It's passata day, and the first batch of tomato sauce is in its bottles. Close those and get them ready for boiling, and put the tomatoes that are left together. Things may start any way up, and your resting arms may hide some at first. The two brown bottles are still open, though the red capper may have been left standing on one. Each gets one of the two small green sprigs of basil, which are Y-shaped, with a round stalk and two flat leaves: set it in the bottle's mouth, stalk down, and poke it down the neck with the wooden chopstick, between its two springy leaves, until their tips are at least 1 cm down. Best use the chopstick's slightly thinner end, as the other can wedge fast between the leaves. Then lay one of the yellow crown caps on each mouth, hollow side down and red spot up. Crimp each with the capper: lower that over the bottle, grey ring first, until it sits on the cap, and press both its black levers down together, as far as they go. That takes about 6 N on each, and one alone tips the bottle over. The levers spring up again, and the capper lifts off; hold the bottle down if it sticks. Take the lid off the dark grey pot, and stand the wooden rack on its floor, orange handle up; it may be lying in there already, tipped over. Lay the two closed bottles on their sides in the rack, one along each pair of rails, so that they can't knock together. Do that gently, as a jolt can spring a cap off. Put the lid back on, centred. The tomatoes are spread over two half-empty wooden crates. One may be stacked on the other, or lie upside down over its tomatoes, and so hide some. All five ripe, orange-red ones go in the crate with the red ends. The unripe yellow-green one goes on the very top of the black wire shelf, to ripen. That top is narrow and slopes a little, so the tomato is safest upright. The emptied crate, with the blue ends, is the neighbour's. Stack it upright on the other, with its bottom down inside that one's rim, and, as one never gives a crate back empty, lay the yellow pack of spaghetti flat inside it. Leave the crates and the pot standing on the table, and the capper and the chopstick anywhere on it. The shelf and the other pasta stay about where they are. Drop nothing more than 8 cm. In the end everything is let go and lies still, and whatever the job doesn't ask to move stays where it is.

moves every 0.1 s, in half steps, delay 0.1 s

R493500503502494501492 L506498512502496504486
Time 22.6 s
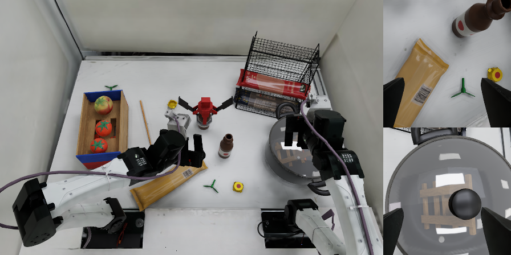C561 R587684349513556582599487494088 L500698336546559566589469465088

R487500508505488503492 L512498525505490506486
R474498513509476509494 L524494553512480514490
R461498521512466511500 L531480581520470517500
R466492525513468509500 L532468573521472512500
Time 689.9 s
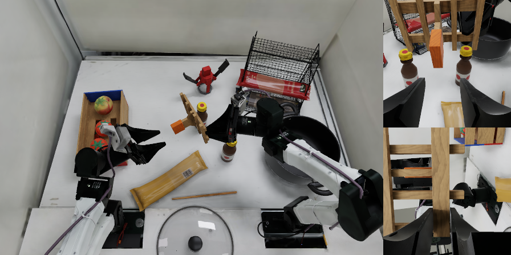C561 R510672345405516528517599500018 L476671335585482550550500414040

R494488491508496506490
R494490491508496506490 L508500506498502499500
R494490491508496506490 L515502510
R494490491507496507490 L526504523496504495500
R494488491507496507490 L531502536495502494500
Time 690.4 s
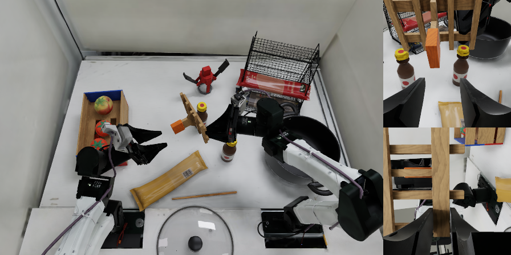C561 R510671345405516528517599500018 L478672335586483548548498412040

R494490491507496507490 L535494541499498492500
R494488491508496506490 L532486537503496492500
R494490491508496506490 L520472527510494492500
R494488491508496506490 L514462525513492495500
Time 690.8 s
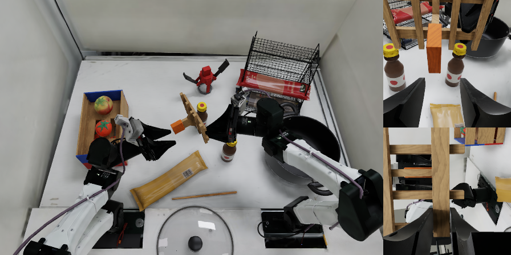C561 R510672345405516528517599500018 L484677340588487546545489411040

R494488491508496506490 L511458522515492496500
R494490491508496506490 L515456520515494496500
R494488491508496506490 L509456519518494495500
R493488493508496506490 L508460520517494497500
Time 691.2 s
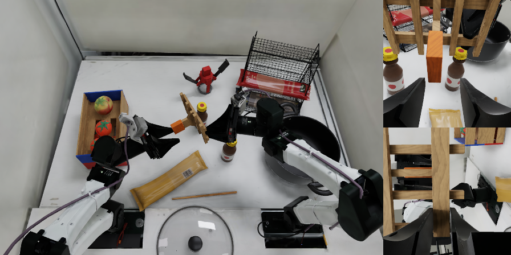C561 R510672345405516528517599500018 L487676341587486547546489412040

R493488493508496506490 L508460520517494497500
R494488491508496506490 L509458516517496497500
R493488493508496506490 L509454516518496495500
R495488494508496506490 L509454516518496495500
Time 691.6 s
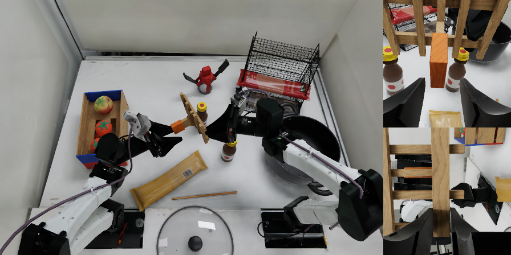C561 R510672345405516528517599500018 L488677343587487548546487412040

R495488494508496506490 L505456513517496497500
R495488494508496506490 L504458512517496497500
R493488493508496506490 L499458512519496497500
R494488491508496506490 L499460509517496497500
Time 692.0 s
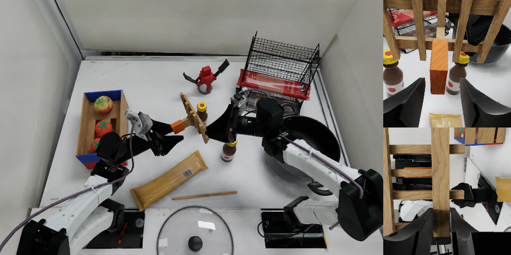C561 R510672345405516528517599500018 L489676343587486548547488412040

R495490494508496506490 L499462509517498497500
R496490495508496506490 L499462509517498497500
R496488495508496506490 L500462507517498497500
R496488495508496506490 L500462507517498497500
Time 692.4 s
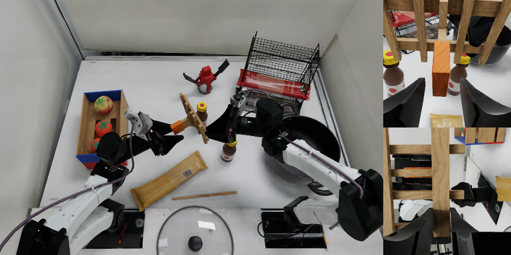C561 R510671345405516527517599500018 L489676343586486548547488413040

R496490495508498506490 L500462507517498497500
R495490497508498506490 L500462507517498497500
R495490497508498506490 L500462507517498497500
R495490497508498506490 L500466507514498498500
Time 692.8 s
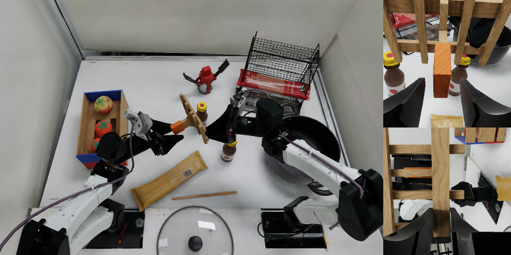C561 R510671345405516527517599500018 L489675344586485548547489412040

R497490498508498506490 L499476504510498500500
R495490497508498506490 L498490503
R497492498507498505490
R498494496507498505490
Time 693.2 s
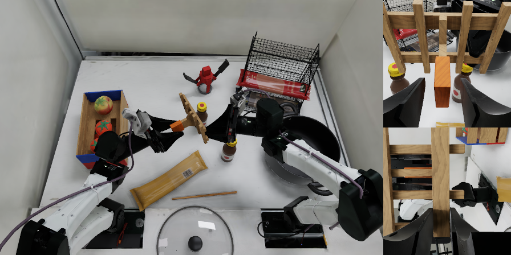C561 R510671345405515527516599502018 L489671344586482548547494412040

R498494496504498505490
R498496496504498505490
R498494496504498505490
R498494496
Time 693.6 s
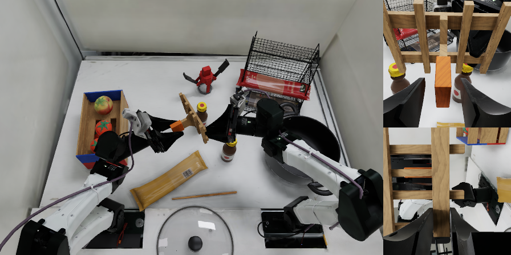C561 R510671344405514527516599502018 L489671344586482548548494412040

R498494496
R498494496
R497496498
R498496499
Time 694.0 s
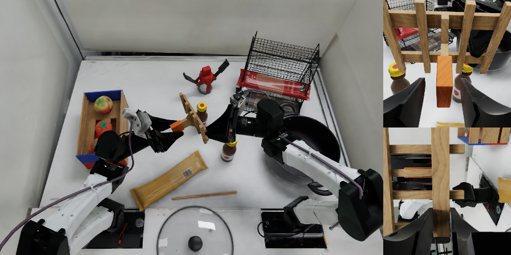C561 R510671344405513527515599503018 L489671344586482548548494412040

hold
hold
hold
hold
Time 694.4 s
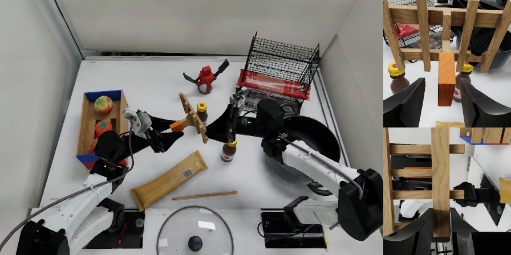C561 R510670344404512526514599504018 L489671344586482548548494412040

hold
L500496497502500501500
L499490494503498502500
L497486493507496505500
L495486494507496505500
L498496496504496505500
L501506498
